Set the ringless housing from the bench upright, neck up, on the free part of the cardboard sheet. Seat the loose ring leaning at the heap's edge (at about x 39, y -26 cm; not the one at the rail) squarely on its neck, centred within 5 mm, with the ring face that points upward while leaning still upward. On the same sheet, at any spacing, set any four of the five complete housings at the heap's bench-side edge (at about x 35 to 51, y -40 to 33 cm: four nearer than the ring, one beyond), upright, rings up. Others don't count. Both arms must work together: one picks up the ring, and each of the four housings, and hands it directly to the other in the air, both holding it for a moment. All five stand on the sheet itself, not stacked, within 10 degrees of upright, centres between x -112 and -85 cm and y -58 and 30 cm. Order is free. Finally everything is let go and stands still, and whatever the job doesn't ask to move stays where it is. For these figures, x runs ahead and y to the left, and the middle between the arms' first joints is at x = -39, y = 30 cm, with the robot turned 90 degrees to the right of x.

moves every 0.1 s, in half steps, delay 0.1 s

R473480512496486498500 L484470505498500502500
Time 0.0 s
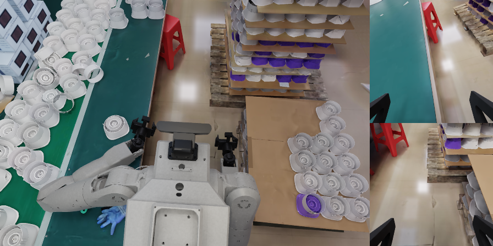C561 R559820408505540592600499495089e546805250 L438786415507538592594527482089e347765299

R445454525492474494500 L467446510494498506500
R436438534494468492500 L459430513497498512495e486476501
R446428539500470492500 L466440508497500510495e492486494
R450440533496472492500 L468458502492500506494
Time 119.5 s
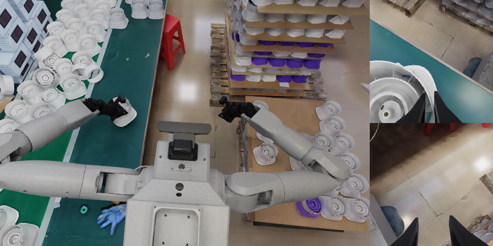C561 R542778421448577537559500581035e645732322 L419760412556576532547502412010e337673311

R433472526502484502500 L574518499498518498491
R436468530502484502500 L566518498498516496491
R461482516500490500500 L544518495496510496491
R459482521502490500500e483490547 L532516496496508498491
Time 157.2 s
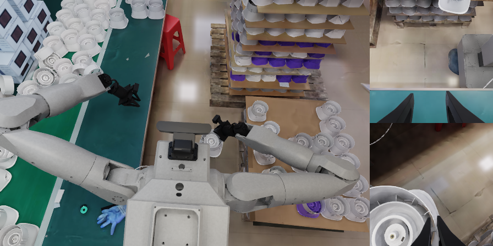C561 R539789396449576540562500578008e650722308 L435746418565576497495501400035e353652336

R561518450500516498493
R559518448500514498493
R559518446500514500493
R559518448500516500493
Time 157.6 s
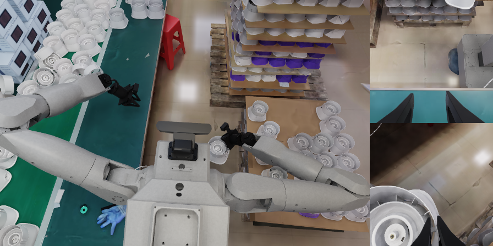C561 R549792387453576545569500572008e651717291 L435746418565576497495501400035e353653336

R561518448498516498493
R559516446498514498493e494438428
R559516446500514498493e490430436
R564520438500516498493e486420433
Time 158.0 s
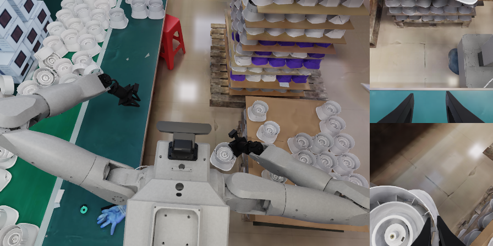C561 R559793380458576549575499566008e650709278 L435746418565576497495501400035e353653336

R571530420498518500493e481410423
R583530413496520498493e475402417
R589528416498522496493e471402424
R583524423498520496493e470408438
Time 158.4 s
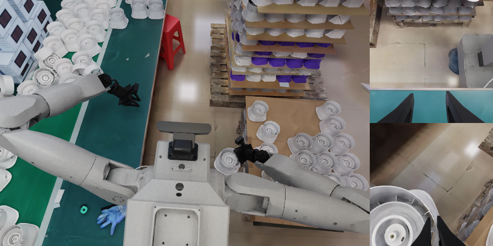C561 R569797368461575553581500558008e647698268 L435746418565576497495501400035e353653336

R568520432496516496493
R560520438498514498493
R559518444500514498493
R559514448500514498493e480434495
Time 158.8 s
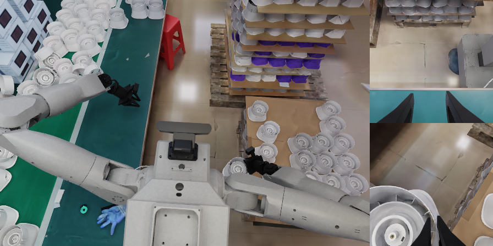C561 R580801357467576556587501550007e643684260 L435746418565576497495501400035e353653336

R563516446498516498493e482430507
R564518440498516498493e483430511
R566524428496516498493e481436509
R570522430496516496493
